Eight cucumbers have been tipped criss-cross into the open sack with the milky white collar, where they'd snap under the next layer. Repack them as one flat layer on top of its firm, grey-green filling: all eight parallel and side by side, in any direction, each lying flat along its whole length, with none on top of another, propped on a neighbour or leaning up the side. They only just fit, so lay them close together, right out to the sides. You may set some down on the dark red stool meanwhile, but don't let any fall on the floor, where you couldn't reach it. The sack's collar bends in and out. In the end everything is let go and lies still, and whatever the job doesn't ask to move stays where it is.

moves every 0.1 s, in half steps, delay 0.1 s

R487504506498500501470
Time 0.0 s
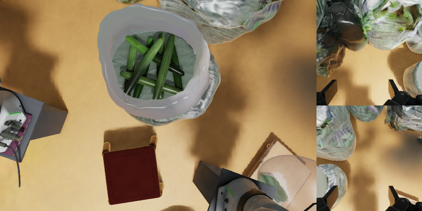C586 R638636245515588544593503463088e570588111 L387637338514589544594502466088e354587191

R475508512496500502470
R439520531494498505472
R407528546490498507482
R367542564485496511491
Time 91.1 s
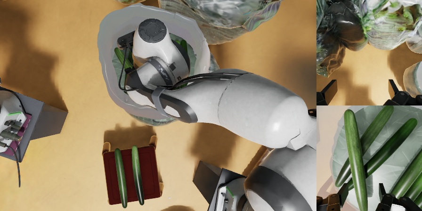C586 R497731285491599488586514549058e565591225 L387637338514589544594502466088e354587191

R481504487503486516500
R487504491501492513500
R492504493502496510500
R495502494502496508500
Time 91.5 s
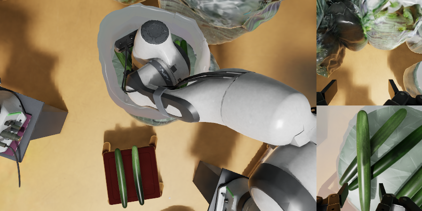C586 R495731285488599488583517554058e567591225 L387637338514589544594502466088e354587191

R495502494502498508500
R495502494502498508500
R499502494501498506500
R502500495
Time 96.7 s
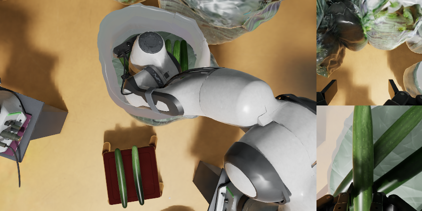C586 R490749285485598489582519555033e561604232 L387637338514589544594502466088e354587191

hold
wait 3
R498488501
R497478499
R509454505499504498490
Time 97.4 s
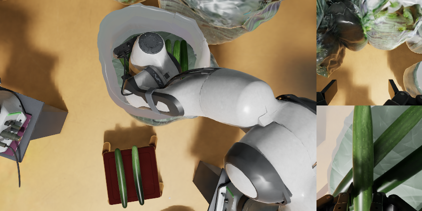C586 R490749285485598489582519555033e561603231 L387637338514589544594502466088e354587191

R521434508498506496490
R551442514499526487490
R577458519499542478490
R595478520502556471490
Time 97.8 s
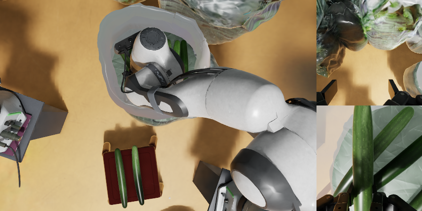C586 R495741288487599491587515547033e562598229 L387637338514589544594502466088e354587191

R601494517503562468490
R590498513507562468490
R579498509508560470490
R563506508510548473490
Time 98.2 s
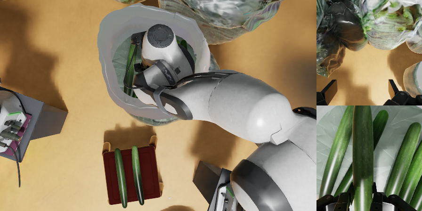C586 R508741291498600494598503521033e561594225 L387637338514589544594502466088e354587191

R551514505508540479490
R534522502506524484490
R521526501504514489490
R509522505504506494490
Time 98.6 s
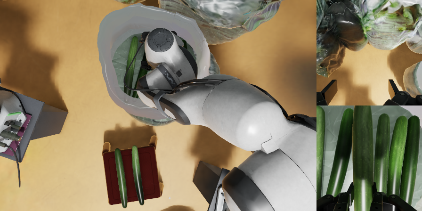C586 R516742291507600497600493500033e558594222 L387637338514589544594502466088e354587191

R502518508
R499516512
R499514512
R496514511
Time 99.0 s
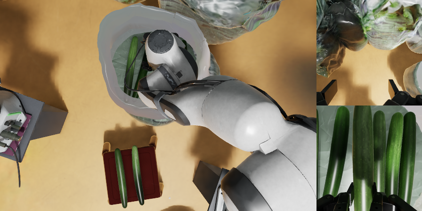C586 R517743290508600497600492499033e557594222 L387637338514589544594502466088e354587191

R496514511
R493510510
R493506510
R495502509
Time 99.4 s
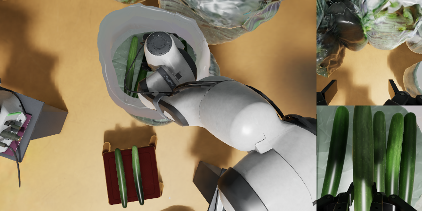C586 R517744291509600498600491499033e556595222 L387637338514589544594502466088e354587191

R497500508
R500498504
hold
hold
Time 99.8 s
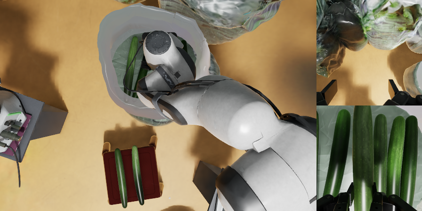C586 R516745292508600499600491499033e556596223 L387637338514589544594502466088e354587191

R503500496
R503500496
R503500496
R503500496
R501500497
R501500497
hold
R503508496
R503516496
R503526496
R504534498
R501536502
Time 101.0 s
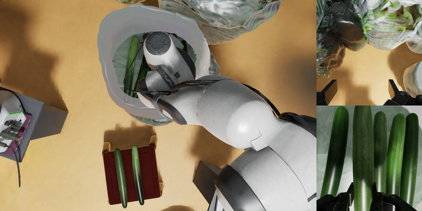C586 R517747291509600497600491499033e555597223 L387637338514589544594502466088e354587191

R498536505
R497532508
R496528511
R494518511
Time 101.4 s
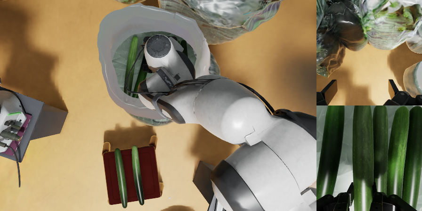C586 R518751290510600497600490499033e554599225 L387637338514589544594502466088e354587191

R494510511
R494504511
R494502511
R494502511
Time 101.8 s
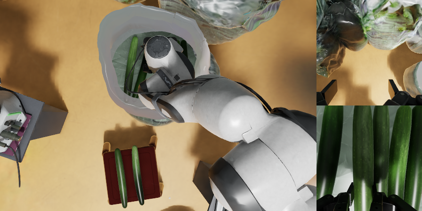C586 R518753290509600497600491499033e554600225 L387637338514589544594502466088e354587191

R494502511
R495502509501500502514
R498502505500500500508
R499502503500500500508
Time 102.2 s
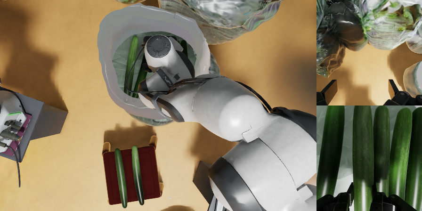C586 R517753291509600498600491499035e554601226 L387637338514589544594502466088e354587191

hold
R500504496
R501504493
R501504493
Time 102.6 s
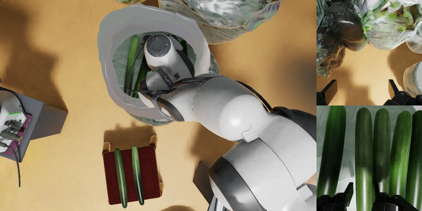C586 R517753292509600498600491499040e554601226 L387637338514589544594502466088e354587191

R500504496
R500502496
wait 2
R499486498
R497474499
R487452501
R478432504
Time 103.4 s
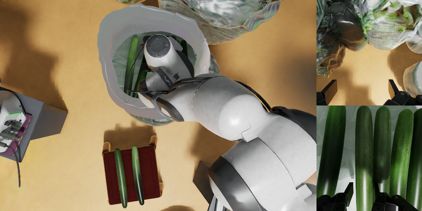C586 R517753292509600498600491499040e554601226 L387637338514589544594502466088e354587191

R446416508501504506500
R419408511501508513500
R398426512501514526507
R386448511502520537507
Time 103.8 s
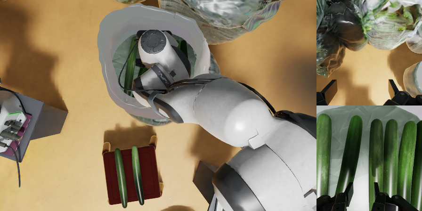C586 R506742295503600501600497498042e555597224 L387637338514589544594502466088e354587191

R400472509499522540505
R416488515500520538500
R442498514500516529500
R458502513499510522500
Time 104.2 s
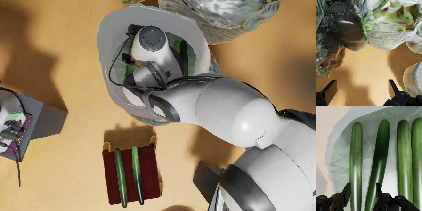C586 R494738296487599502599513489047e557597224 L387637338514589544594502466088e354587191

R471504509500506515500
R481502507501502511500
R487502506501500506500
R491500504
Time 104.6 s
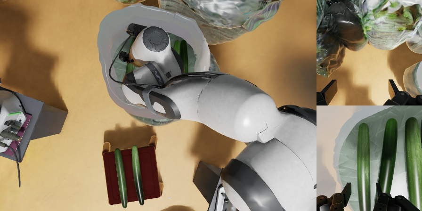C586 R490739297482598503597519485047e558598226 L387637338514589544594502466088e354587191

R491500504
R493500503
R492500502
R494500501
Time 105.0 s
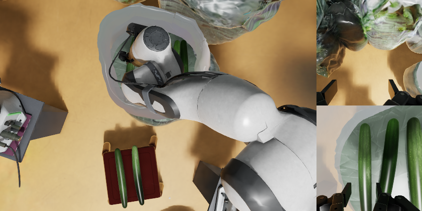C586 R490739297480598503597520485047e558598226 L387637338514589544594502466088e354587191

R496502500
R498500501
hold
hold
